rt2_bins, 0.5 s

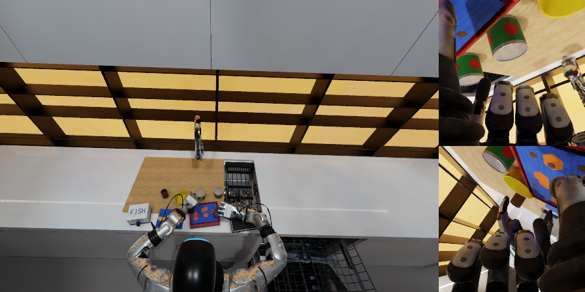R 321 -59 100, 35 52 -78, 2 -84 -55, 32, tips -7 -72 142, -6 -120 144, 3 -82 91, 19 -84 92, 32 -91 85. L 364 65 82, 26 -15 -95, 82 -48 31, 64, tips -9 63 141, -9 143 141, 6 89 85, 19 95 84, 32 100 78. Camera -66 -42 963, 71 -1 -71, 1 -100 3

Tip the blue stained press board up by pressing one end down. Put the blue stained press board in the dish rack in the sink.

0 127 133 121 128 125 132 159 128 128 128 128 128 128 128 128 128 128 128 128 128 128 128 128 128 128 128 128 128 43 128 128 128 128 128 128 128 128 128 128 128 128 128 128 128
